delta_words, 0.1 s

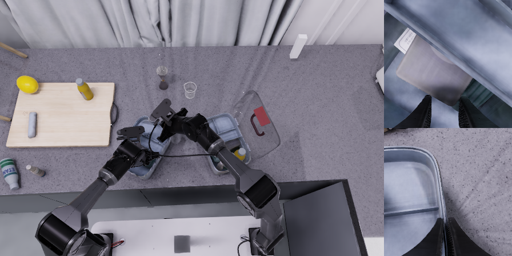R -70 921 394, -50 79 34, 58 1 81, 3. L -150 962 273, -1 98 18, 99 -1 14, 24. Camera 1013, 3 92 38, 100 -4 0

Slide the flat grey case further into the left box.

R down 3 near 1 tipnear 1 ccw 1 tipright 1 close 3 L left 7 away 11 tipaway 2 tipleft 1 close 1
